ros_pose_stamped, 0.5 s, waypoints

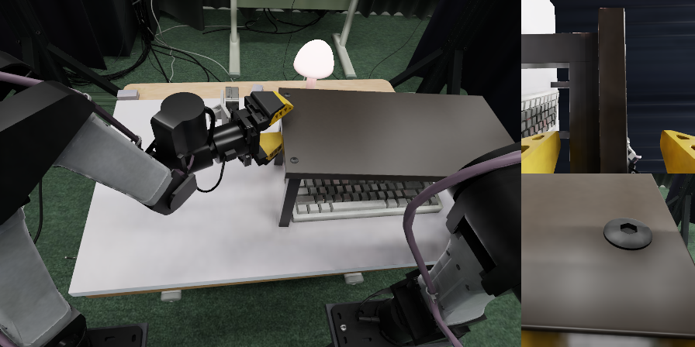R 169 -461 130, 92 -10 -39, -7 -99 9, 50. L 302 -91 186, 38 -92 1, 0 1 100, 65. Camera -86 13 558, 60 -12 -79, -11 -99 6
right_pose: {position: {x: 0.1687, y: -0.4607, z: 0.1301}, orientation: {x: 0.833, y: -0.005, z: 0.550, w: 0.057}}
right_gripper: {position: 0.0502}
left_pose: {position: {x: 0.3024, y: -0.0915, z: 0.1860}, orientation: {x: 0.690, y: 0.138, z: 0.138, w: 0.697}}
left_gripper: {position: 0.0646}

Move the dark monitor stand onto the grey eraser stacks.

right_pose: {position: {x: 0.1700, y: -0.4558, z: 0.1233}, orientation: {x: 0.838, y: -0.043, z: 0.544, w: 0.027}}
right_gripper: {position: 0.0500}
left_pose: {position: {x: 0.3221, y: -0.1110, z: 0.1800}, orientation: {x: 0.692, y: 0.156, z: 0.146, w: 0.690}}
left_gripper: {position: 0.0658}
